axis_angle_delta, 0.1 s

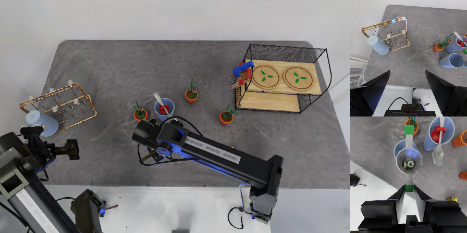R 188 52 177, 18 12 -98, 55 -83 0, 20. L 178 371 247, 57 6 -82, 10 -99 0, 90. Camera -7 2 887, 41 1 -91, 1 -100 -1

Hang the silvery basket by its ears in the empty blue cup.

right position: 0.7 1.2 -0.2; rotation: 0.03 -0.61 -0.79 2.5; gripper: 0.0
left position: 0.0 0.0 0.0; gripper: 9.0
